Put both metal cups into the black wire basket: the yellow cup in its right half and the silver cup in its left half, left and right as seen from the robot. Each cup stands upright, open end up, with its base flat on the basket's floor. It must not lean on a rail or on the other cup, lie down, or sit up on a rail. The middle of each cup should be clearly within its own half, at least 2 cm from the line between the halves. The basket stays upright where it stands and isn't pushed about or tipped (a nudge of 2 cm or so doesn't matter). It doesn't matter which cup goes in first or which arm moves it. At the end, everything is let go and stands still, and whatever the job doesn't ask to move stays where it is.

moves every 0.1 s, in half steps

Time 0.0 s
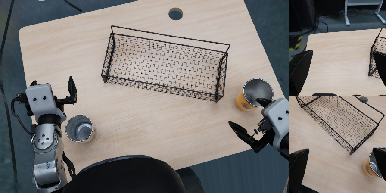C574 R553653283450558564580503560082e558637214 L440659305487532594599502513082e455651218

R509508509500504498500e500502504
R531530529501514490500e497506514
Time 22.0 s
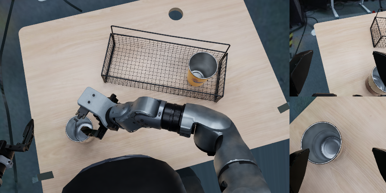C574 R459681285437576517548521585081e529630268 L419658279508537592600499492082e438640197

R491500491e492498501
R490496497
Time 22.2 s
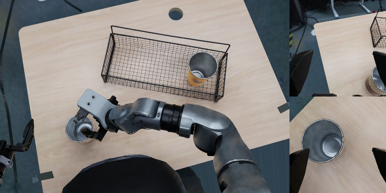C574 R459682284438576516548521585081e529630268 L419658279508537592600499492082e438640197

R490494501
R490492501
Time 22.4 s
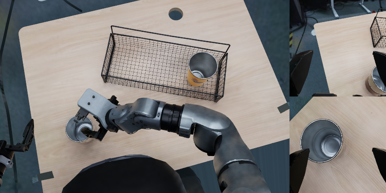C574 R459682284438576517548521585081e529630268 L419658279508537592600499492082e438640197

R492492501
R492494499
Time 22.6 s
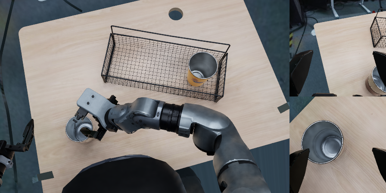C574 R459681284437576517548521585081e528630268 L419658279508537592600499492082e438640197

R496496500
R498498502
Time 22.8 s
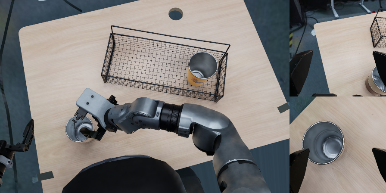C574 R458681284437576516548522585081e528630268 L419658279508537592600499492082e438640197

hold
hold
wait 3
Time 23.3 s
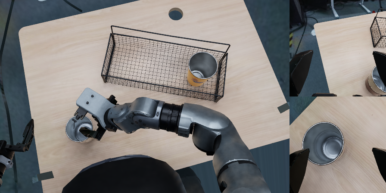C574 R458681284437576517548522585081e528630268 L419658279508537592600499492082e438640197

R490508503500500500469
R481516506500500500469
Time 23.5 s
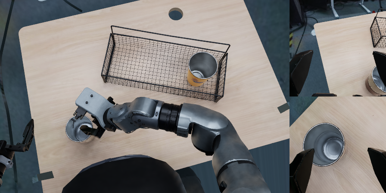C574 R458681284437576516548522585068e528630268 L419658279508537592600499492082e438640197

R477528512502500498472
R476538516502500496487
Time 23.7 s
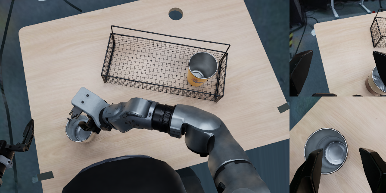C574 R454683285436575515548524584043e523630267 L419658279508537592600499492082e438640197

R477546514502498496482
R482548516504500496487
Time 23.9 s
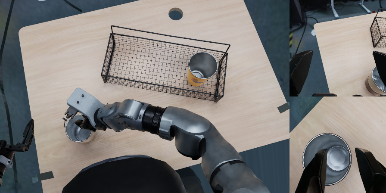C574 R450686285435575515548525584032e518630266 L419658279508537592600499492082e438640197

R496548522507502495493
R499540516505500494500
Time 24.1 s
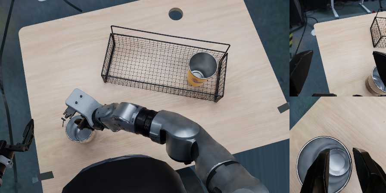C574 R449689286435575515548525584028e514630263 L419658279508537592600499492082e438640197

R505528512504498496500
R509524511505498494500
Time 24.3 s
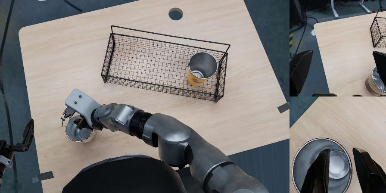C574 R448691287435575516549525584028e510629262 L419658279508537592600499492082e438640197

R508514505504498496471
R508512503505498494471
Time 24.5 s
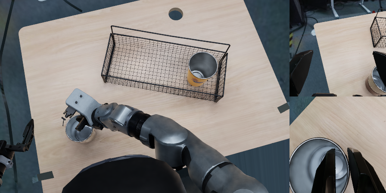C574 R448692287436575516549524584011e509629261 L419658279508537592600499492082e438640197

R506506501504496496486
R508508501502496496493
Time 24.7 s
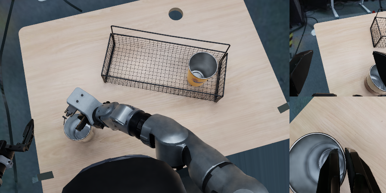C574 R449692288436575517549524584008e509629261 L419658279508537592600499492082e438640197

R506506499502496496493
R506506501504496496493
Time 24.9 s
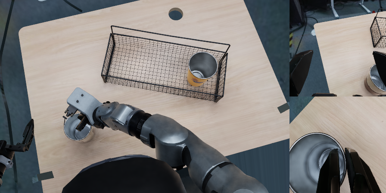C574 R449692288436575516549524584008e509629261 L419658279508537592600499492082e438640197

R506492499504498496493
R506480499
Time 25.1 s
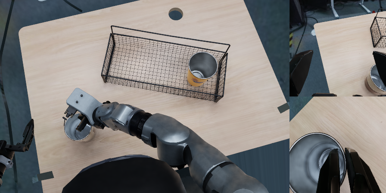C574 R450692289437576518549520585008e511629262 L419658279508537592600499492082e438640197

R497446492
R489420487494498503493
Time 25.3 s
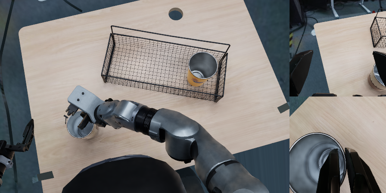C574 R451688289439577519549519585008e515629265 L419658279508537592600499492082e438640197

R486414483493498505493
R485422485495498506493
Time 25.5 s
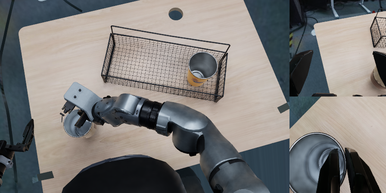C574 R451681289439577518549519585008e518627268 L419658279508537592600499492082e438640197

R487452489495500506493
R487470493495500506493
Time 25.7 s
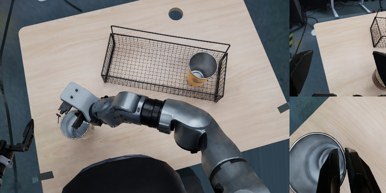C574 R450678287438577517548520586008e519626269 L419658279508537592600499492082e438640197

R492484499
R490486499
